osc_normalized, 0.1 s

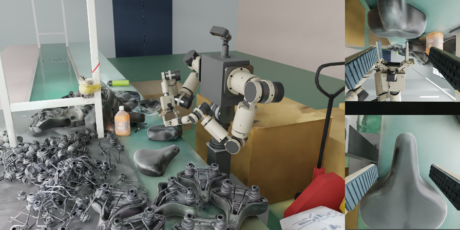R 299 -119 127, -3 38 -92, 100 9 0, 76. L 325 -31 169, 5 -91 -41, 100 6 -2, 75. Camera 948 1674 884, -32 -88 -34, -94 34 0

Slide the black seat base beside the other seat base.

[0.004, 0.022, -0.032, 0.000, 0.000, 0.000, -1.00, 0.000, 0.000, 0.000, 0.000, 0.000, 0.000, -1.00]
